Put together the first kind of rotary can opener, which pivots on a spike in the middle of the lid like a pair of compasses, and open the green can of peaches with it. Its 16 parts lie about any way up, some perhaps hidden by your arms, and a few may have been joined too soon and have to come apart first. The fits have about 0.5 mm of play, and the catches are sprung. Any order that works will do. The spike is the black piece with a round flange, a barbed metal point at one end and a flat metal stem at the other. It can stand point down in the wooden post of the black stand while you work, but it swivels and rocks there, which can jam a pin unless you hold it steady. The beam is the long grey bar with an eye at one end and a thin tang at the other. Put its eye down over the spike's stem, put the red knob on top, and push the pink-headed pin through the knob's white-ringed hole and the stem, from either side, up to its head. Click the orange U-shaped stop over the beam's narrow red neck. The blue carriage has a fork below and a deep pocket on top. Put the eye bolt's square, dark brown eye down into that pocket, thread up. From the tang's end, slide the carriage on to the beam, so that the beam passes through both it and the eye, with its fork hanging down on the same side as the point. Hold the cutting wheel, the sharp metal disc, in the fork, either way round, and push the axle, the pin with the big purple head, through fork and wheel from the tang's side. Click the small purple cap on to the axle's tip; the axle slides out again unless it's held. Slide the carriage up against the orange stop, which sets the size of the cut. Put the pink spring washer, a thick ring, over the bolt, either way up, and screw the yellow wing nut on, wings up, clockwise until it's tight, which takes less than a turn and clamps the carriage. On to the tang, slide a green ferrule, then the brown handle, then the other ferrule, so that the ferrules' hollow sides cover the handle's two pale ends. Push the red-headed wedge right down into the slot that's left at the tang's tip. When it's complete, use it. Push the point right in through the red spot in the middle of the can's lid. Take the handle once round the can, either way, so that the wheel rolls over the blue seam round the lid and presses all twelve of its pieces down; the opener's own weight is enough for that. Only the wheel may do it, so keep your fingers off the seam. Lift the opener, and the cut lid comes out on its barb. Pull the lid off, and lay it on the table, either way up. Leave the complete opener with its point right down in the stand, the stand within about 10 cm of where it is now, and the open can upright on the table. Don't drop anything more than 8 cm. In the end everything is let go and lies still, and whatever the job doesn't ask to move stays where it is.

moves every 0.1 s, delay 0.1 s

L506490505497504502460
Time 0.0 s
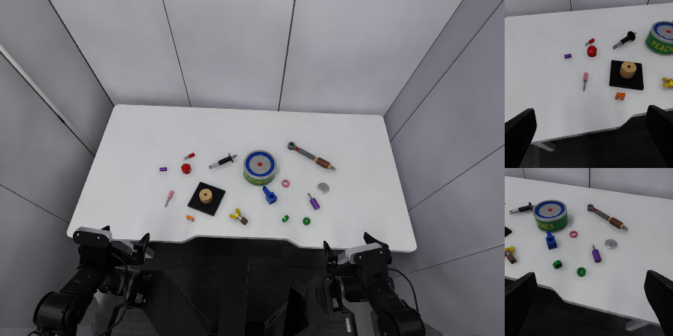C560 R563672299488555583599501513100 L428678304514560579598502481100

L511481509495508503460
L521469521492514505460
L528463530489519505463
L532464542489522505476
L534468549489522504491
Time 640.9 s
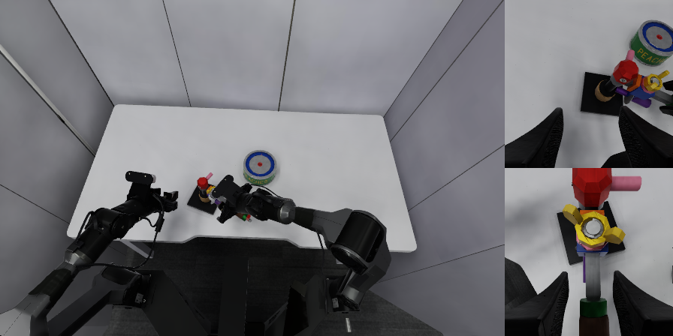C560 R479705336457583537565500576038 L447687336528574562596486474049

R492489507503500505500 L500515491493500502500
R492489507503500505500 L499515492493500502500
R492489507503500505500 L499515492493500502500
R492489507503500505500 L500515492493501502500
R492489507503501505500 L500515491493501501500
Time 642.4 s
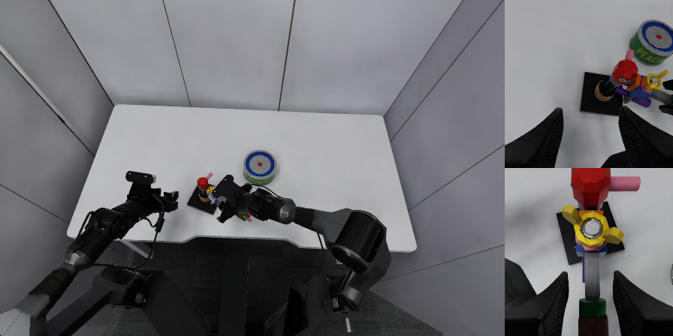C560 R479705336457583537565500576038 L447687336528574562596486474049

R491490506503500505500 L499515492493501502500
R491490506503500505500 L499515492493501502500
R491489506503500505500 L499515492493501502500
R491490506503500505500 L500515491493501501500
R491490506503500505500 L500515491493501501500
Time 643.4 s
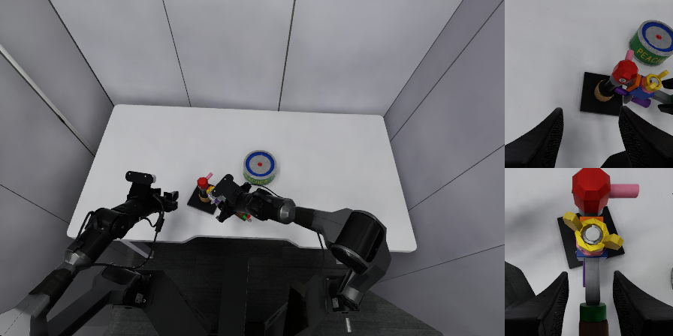C560 R478704337456581538565500576038 L447687336528574562596485474049

R496494503 L500515492493501502500
R497495503 L500515491493501501500
R497495503 L500515491493501501500
R497495503 L500515491493501502500
R497495504 L500515491493501502500
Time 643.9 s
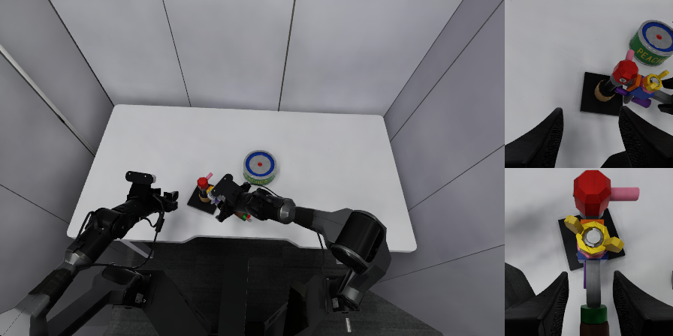C560 R478703337455581538565500576038 L447687336528574562596485474049

R497495503 L499515492493501502500
R497495504 L499515492493501502500
R497495504 L499515492493501502500
R497495503 L500515491493501501500
R497495503 L500515491493500501500
R497495503 L500515491493500501500
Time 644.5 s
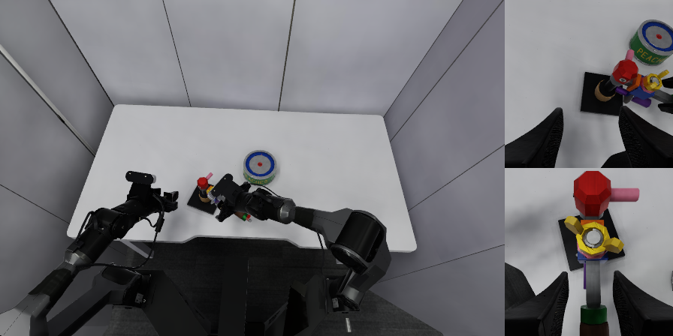C560 R478703337455581538565500576038 L447687336528574562595486474049

R497495503 L499515492493500502500
R497495503 L499515492493501502500
R497495503 L500515492493501502500
R497495503 L500515491493501502500
R497495503 L500515492493501502500
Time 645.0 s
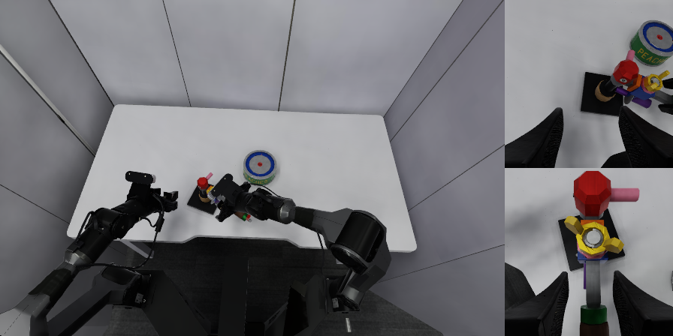C560 R478703337455581538565500576038 L447687336528574562596486475049

R498496503 L500515492493501502500
R499498502 L500515491493501502500
R499499501 L500515491493501502500
R499499501 L500515491493501501500
L500515491493501501500
L500515492493501502500
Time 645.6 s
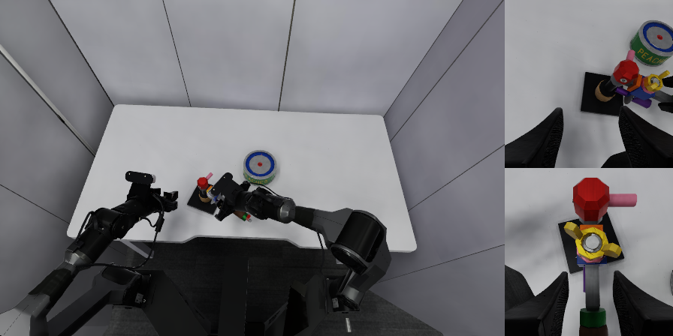C560 R478702338454580539565501576038 L447687336528574562596485475049

L500515491493501502500
L499515492493501502500
R496503504 L499515492493501502500
R493506507 L499515492493501502500
R494506506 L500515491493501501500
R494507505 L500515491493500501500
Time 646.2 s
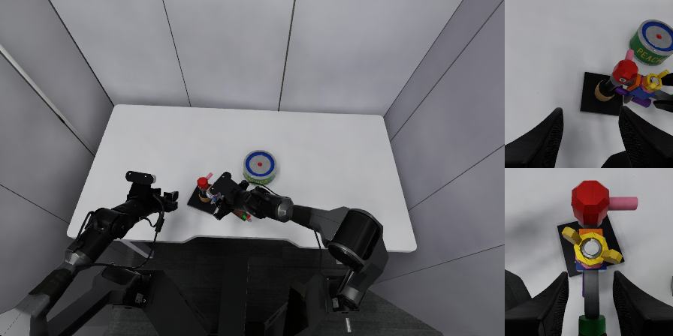C560 R476703339454580539565500576038 L447687336528574562595486474049

R495507504 L500515491493500501500
R495507504 L499515492493500502500
R497505503 L499515492493501502500
R497504502 L500515492493501502500
R496505503 L500514492493501502500
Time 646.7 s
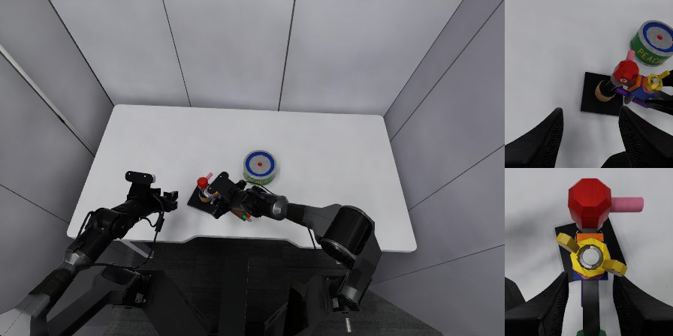C560 R474706340454580539565500576038 L447687336528574562596485475049

R495506503 L500515491493501502500
R496505503 L500515491493501502500
R498503501 L500514492493501502500
R499501501 L500515492493501502500
L500514492493501502500
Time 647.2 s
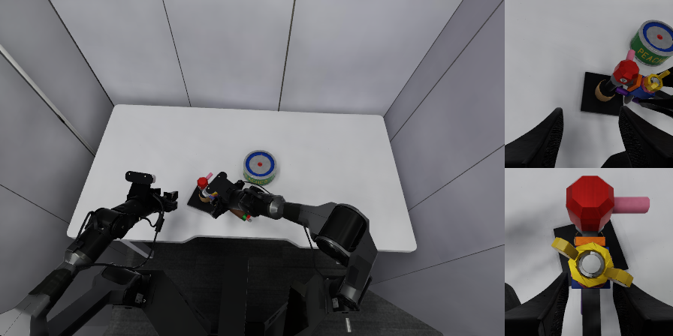C560 R473708341454580539565501576038 L447687336528574562596486475049

L500514492493501502500
L500514492493501501500
L500514492493501501500
L500514492493501502500
L500514492494501502500
L500514492493501502500
L500514492493501502500
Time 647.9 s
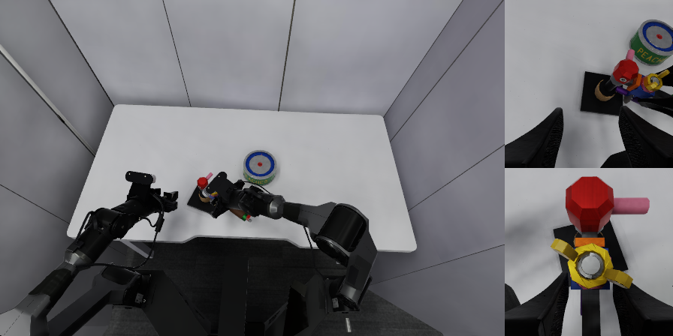C560 R473708342454580539565500576038 L447688336528574562596485474049

L500514492493501501500
L500514492494501502500
L500514492494501502500
L500514492493500502500
L500514492493500501500
L500514492493501501500
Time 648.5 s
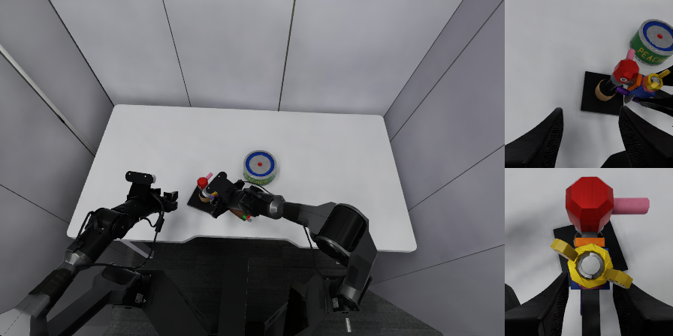C560 R473708342454580539565500576038 L447688336527574562596486475049

L500514492494501502500
L500514492494501502500
L499514492494500502500
L500514492494501501500
L500514492493501501500
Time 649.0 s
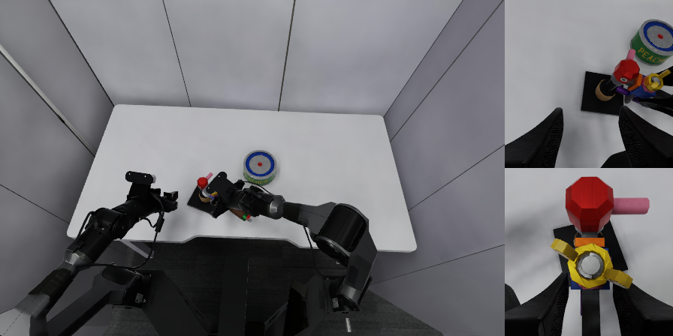C560 R473708342454580539565500576038 L447688336527574562596486475049

L500514492494501501500
L500514492494501501500
L500514492494501502500
L500514492494501502500
R500500500500500500461 L500514493494500501500
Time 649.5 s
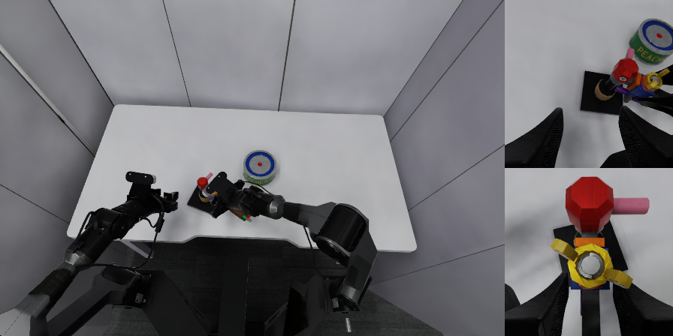C560 R473708342454580539565500576038 L447688335528574561596486474049

R500500500500500500461 L500514493494500501500
R500500500500500500472 L500514492494501501500
R500500500500500500472 L500513493494501501500
R500500500500500500472 L500513493494501502500
L500513493494501502500
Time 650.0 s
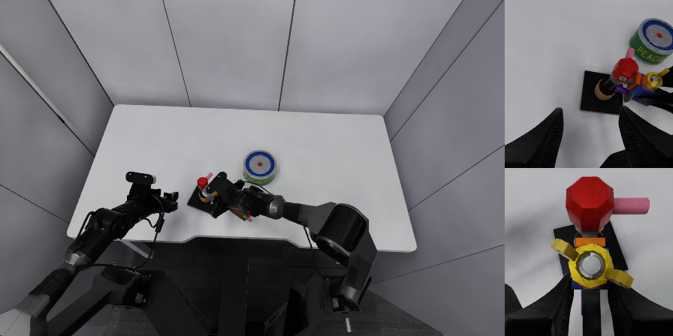C560 R473708342454580539565500576029 L447688335528574561596486474049

L499513493494500502500
L500513493494500501500
L500513493494500501500
L501513493494501501500
L500513493494501501500
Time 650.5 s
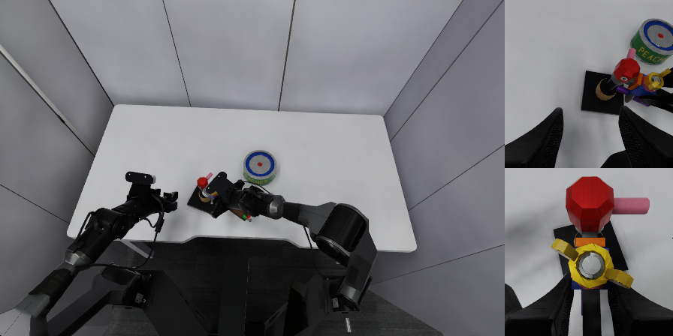C560 R473708342454580539565500576029 L447688335527574561596486475049

L500513493494501501500
L501513493494501501500
L500513493494501501500
L500513493494501501500
L500513493494501502500
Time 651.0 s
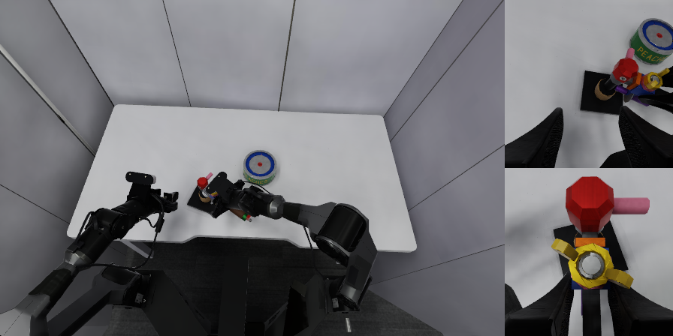C560 R473708342454580539565500576029 L447688335528574561596486474049

L500513492494500502500
L500513493494500501500
L500513493494500501500
L500513493494501501500
L500513493494501501500
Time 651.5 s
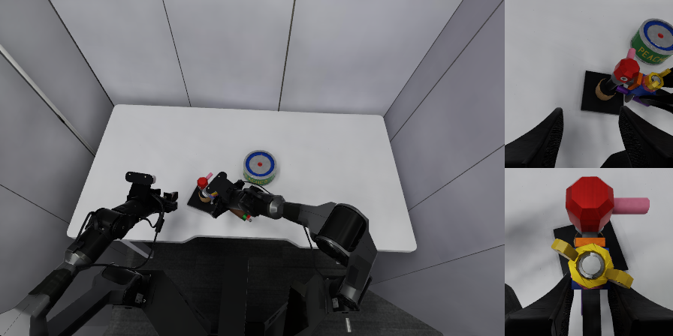C560 R473708342454580539565500576029 L447688335527574561596486475049

L500513493494501501500
L500513493494501501500
L500513493494501501500
L500513493494501501500
L500513492494500501500
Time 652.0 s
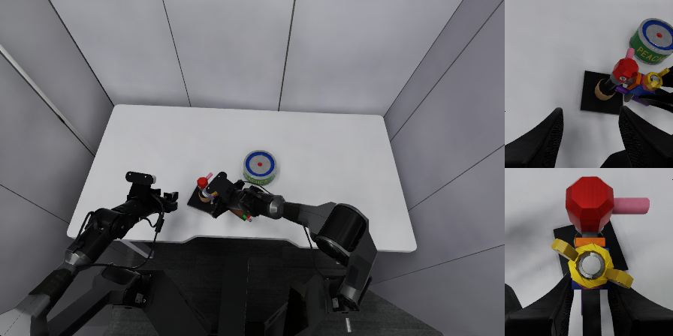C560 R473708342454580539565500576029 L447688335528574561595486474049

L500513492494500501500
L500513493494500502500
L500514493494501502500
L500514493494501502500
R499497500 L500513493494501501500
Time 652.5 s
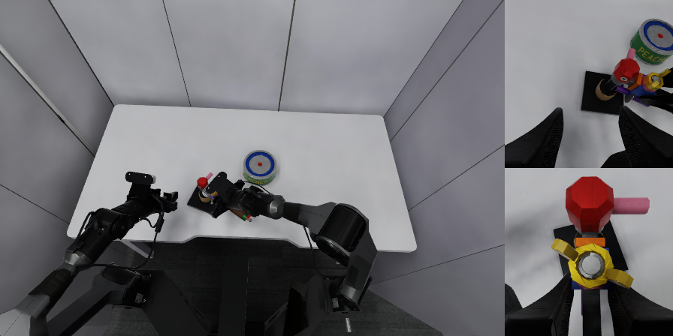C560 R473708342454580539565500576029 L447688335527574562596486475049

R498494501 L500513493493501501500
R497492502 L501514493493501501500
R496489502 L501513493494501501500
R496487502 L500514492494500501500
R495485503 L500514493493500501500
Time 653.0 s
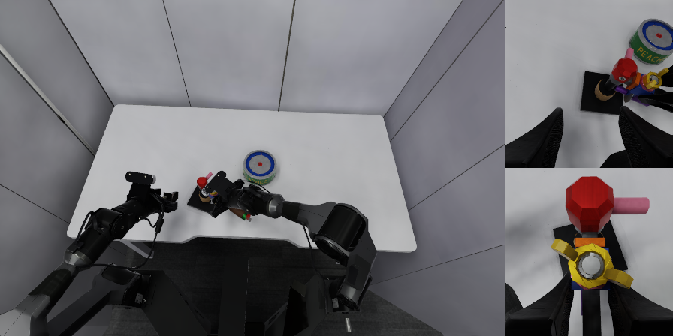C560 R473708342455581538565500576029 L447688335528574561596486474049

R495482503 L500514493493500502500
R495478503501500503490 L500513493494501502500
R495474503502500503490 L500513493494501502500
R494470503502500504490 L500513493494501502500
R494466503503500504490 L500513493494501501500
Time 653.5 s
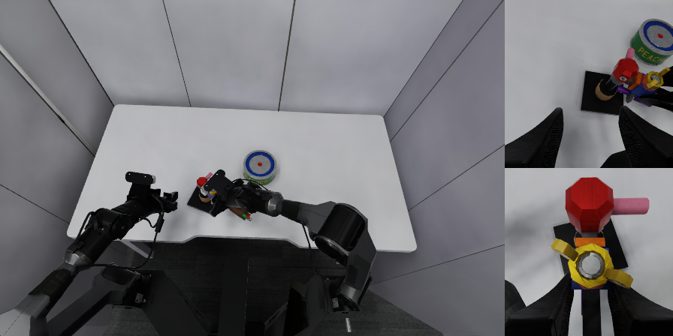C560 R473707342458583536565501576029 L447688335527574562596486475049

R494462504504500505490 L500514493494501501500
R494459504504500506490 L500514493494501502500
R493456504504500506490 L500513493494501501500
R494454504505500506490 L500513493494500501500
R494453503505500507490 L500514493494500502500
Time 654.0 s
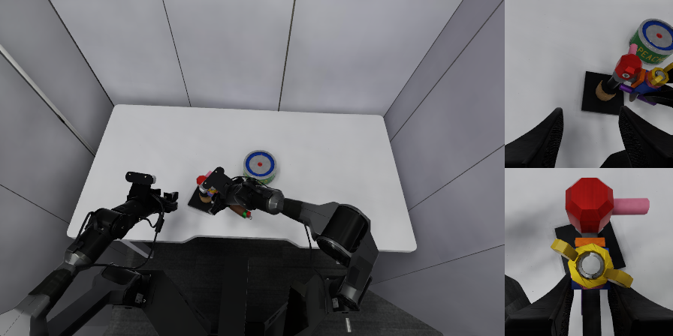C560 R473704341459585535565500576029 L447688335528574561595486474049

R495452503505500507490 L500514493494500502500
R495450503505500507490 L500513493494501502500
R494456503505500507490 L500513493494501501500
R492462504506500508490 L500513493494501501500
R491467505506500508490 L500513493494501501500
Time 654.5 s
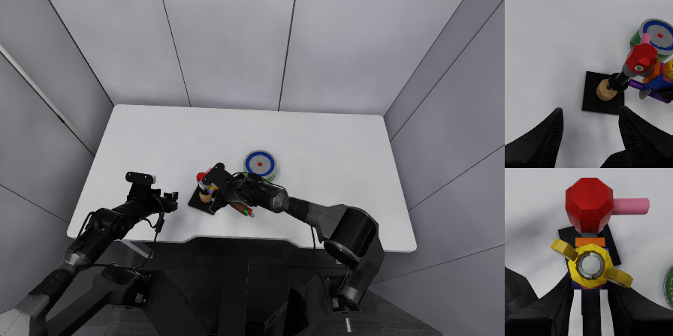C560 R474697341460585534565500576029 L447688335527574561596486474049

R491469505505500508490 L500514493494501501500
R491469505506499508490 L500513493494501501500
R491469505506500508490 L500513493494501501500
R491469505506500508490 L500514493493500501500
R491469505505500508490 L500514493493500502500
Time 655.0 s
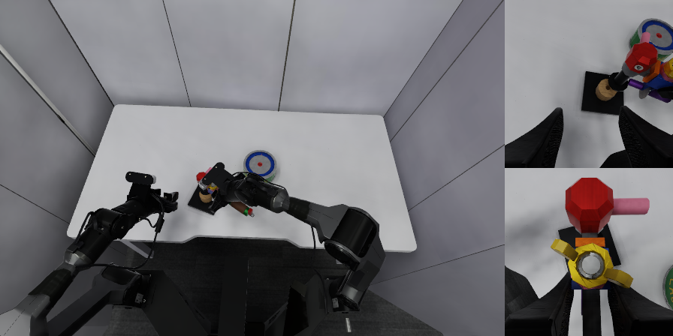C560 R475697341460585534565500576029 L447688335528574561595486474049

R491469505506500508490 L500514493494500501500
R491469505505500508490 L500514493494501502500
R491469505505500508490 L500513493494501502500
R491469505506500508490 L500513493494501501500
R491469505506500508490 L500513493494501501500
R491469505506500508490 L500513493494501502500
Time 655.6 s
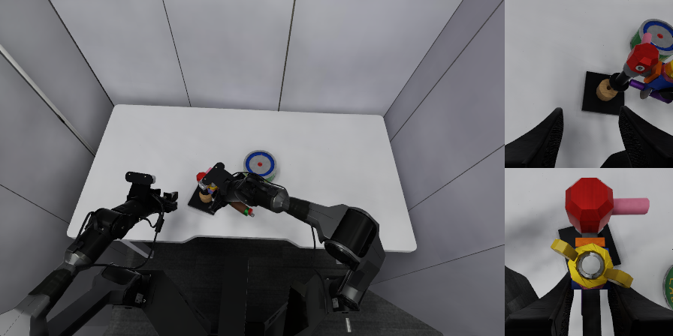C560 R475697341460585534565500576029 L447688335527574561596486475049

R491469505506500508490 L501514493494501501500
R491469505506500508490 L500514493494500501500
R491469505506500508490 L500513493494500502500
R491469505506500508490 L500513493494500502500
R491469505506500508490 L500513493494501502500
R491472506505500507490 L500513493494501501500
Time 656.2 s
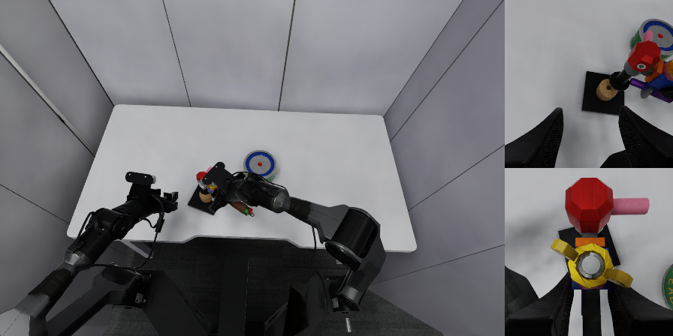C560 R474695341459584535565500576029 L447688335527574562596486475049

R493480505504500506490 L500513493494501501500
R495489502502499504490 L500513493494501501500
R498496501 L500513493494501501500
R498498500 L500513493494501501500
R498498500 L500514493493501501500
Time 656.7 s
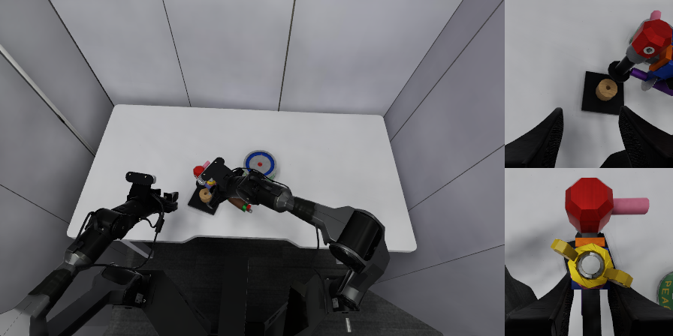C560 R473690342455581538565500576029 L447688335528574561595486474049

R498498500 L500513493494500501500
R498498500 L500514493494500502500
R498498500 L500514493494500502500
R498498500 L500513493494501502500
R498498500 L500513493494501501500
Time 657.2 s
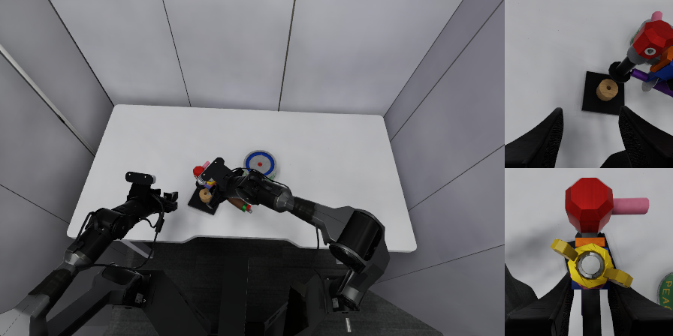C560 R473690342455581538565501576029 L447688335527574562596486475049

R499498500 L500513493494501501500
L500513493494501501500
L500514493494501501500
L500513493494501501500
L500513493494500501500
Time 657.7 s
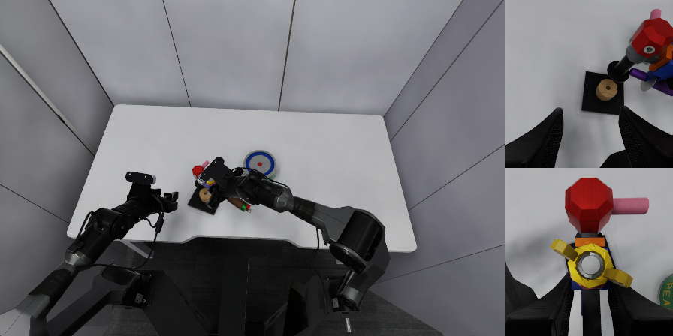C560 R472689342454580538565501576029 L447688335528574561595486474049

L500514493493500501500
L500514493494500502500
L500513493494501502500
L500513493494501502500
L500513493494501501500
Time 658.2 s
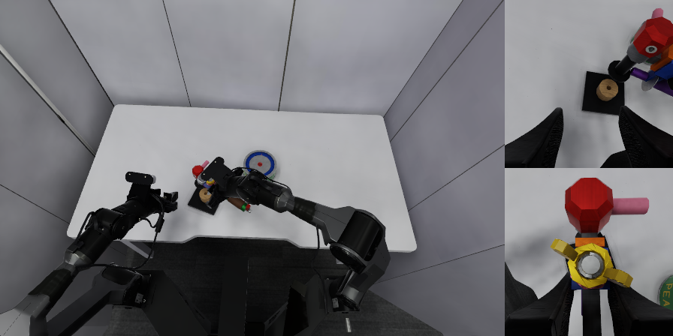C560 R472689342454580538565501576028 L447688335527574562596486475049

L500513493494501501500
L500513493494501501500
L500514493493501501500
L500514493493500501500
L500513493494500501500
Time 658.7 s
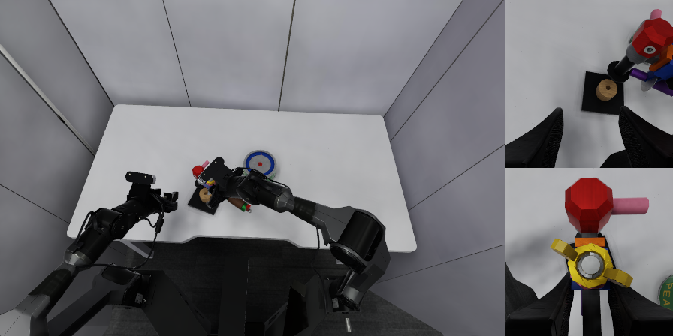C560 R472689342454580538565501576028 L447688335528574561595486474049

L500514493494500502500
R511496511500502499490 L500514493494501502500
R523493521500503498490 L500514493494501502500
R543491534499505497490 L501513493494501501500
R557491542498506496490 L501513493493501501500
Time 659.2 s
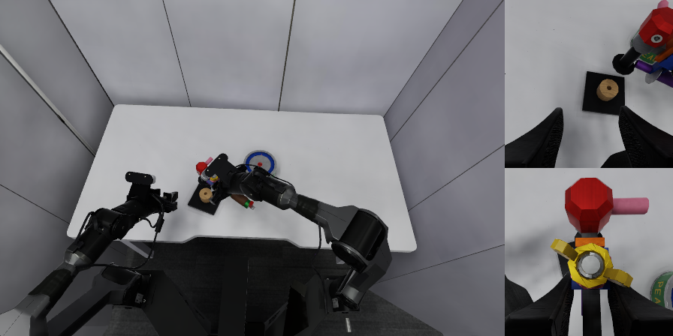C560 R477688346455580539566500575028 L447688335527574562596486475049

R566497543497506496490 L510517499492501500500
R569502541496506496490 L519520505490501498500
R569510534495505497490 L530522512488501496500
R569516529494504497490 L535524518487501495500
R558520520494503498490 L539524520487501495500
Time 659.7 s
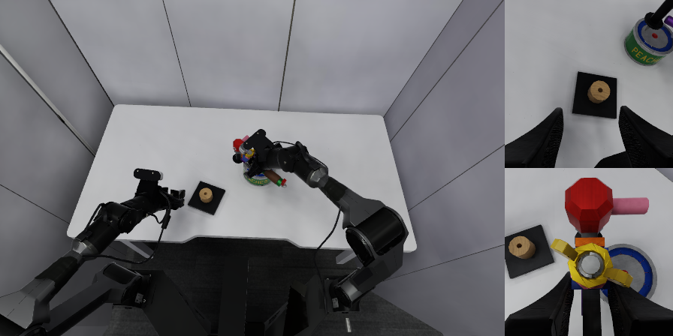C560 R504686365462582543574499567028 L453690338531576557595481474049

R547521513494502499490 L540524520487501494500
R526521504495500500490 L541526519486501494500
R511522498495499500490 L541525519487501494500
R501518495495498500490 L541526518487502494500
R498514495496499501490 L540527518487502495500
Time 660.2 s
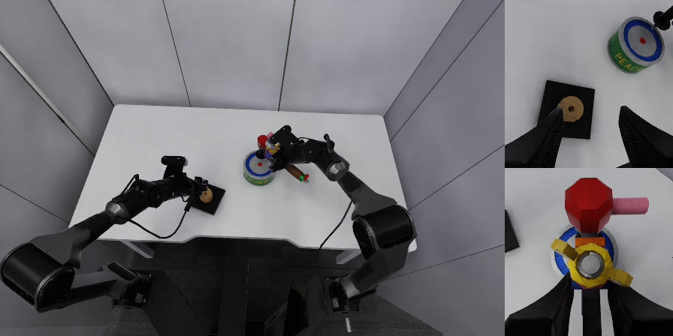C560 R521691371464583542576500565029 L469696349538580547592469477049

R497509495496499501490 L541527517487502495500
R497507496496500501490 L541526517487502495500
R498507496496500501490 L536525513488503496500
R498507496496500501490 L531523508488503496500
R498507496496500501490 L520521498490503498500
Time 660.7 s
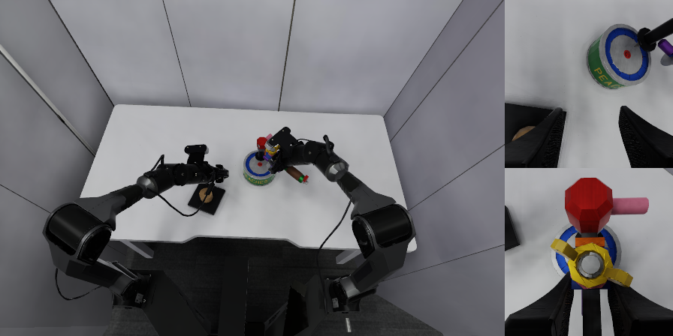C560 R520692371464583542576500565029 L485701360545580540589459481049

R498507496496500500490 L511518492491503500500
R498507496496500500490 L506517489493503501500
R498506496497500500490 L504516488493503502500
R498506496497499500490 L504516488493503502500
R498505496497499500490 L504516488493503502500
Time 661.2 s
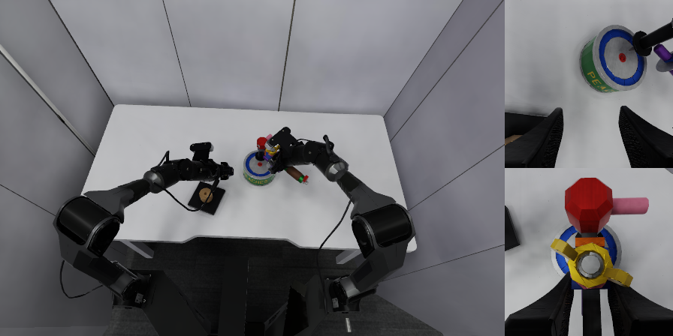C560 R520693371464583541576501565029 L488702361547580537588457482049

R498505496497500500490 L504516488493503502500
R498506496497500500490 L503516488493503502500
R498506496497500500490 L503516488493503502500
R498505496497499500490 L503516488493503502500
R498505496497499500490 L503516488493503502500
R498505496497500500490 L503516488493503502500
R498505496497500500490 L503513490495502502500
R498506496497500500490 L502510492496502501500
R498505496497499500490 L502510492496502501500
R498505496497499500490 L501510493496502501500
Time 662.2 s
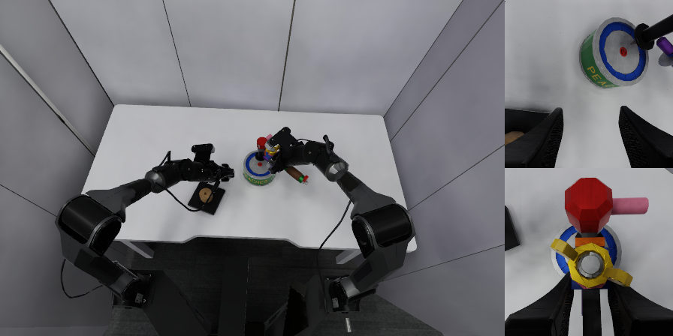C560 R520693371464583541576501565029 L488703360547581535588457481049

R498506496497500500490 L501510493496501501500
R498506496497500500490 L501510493496501501500
R498505496497500500490 L501510493496501501500
R498505496497499500490 L501510493496501501500
R498506496497499500490 L501510493496501501500
R498506496497500500490 L501510493496501501500
R498505496497500500490 L501510493496501501500
R498505496497500500490 L501509493496501501500
R498506496497499500490 L501507494497501501500
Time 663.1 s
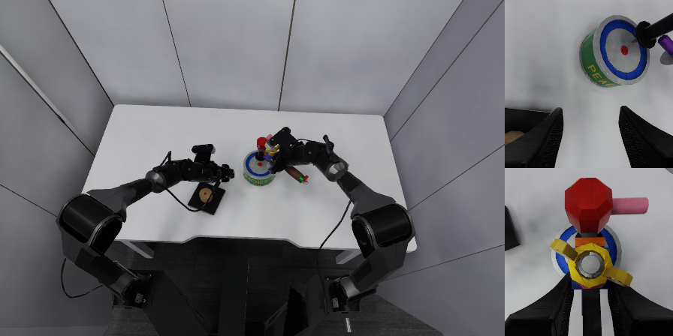C560 R520693371464583541576501565029 L489704359547582534588457481049

R498505496497499500490 L500505496
R498503495496500499490 L488494493500500501500
R499501495496500498490 L476484490
R499505495496500498490 L457472483503500502500
R498508495497499499490 L444463480506500503500
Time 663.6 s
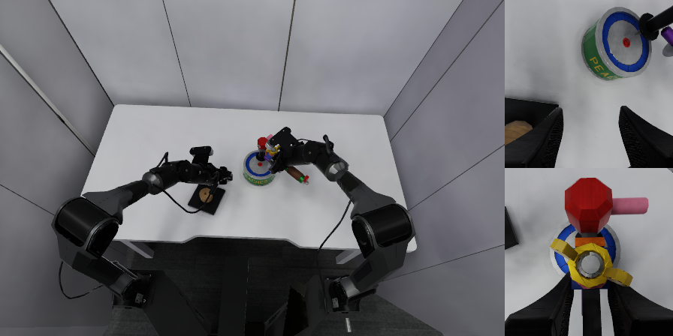C560 R521693371465584541576500564029 L485702356547582532588457482049

R497508495497499500490 L437465474508500506500
R497507495497499500490 L435470469508500508500
R496506496497499500490 L437483465507500509500
R496506496 L441493462506499510500
R497506496 L455504467504499509500
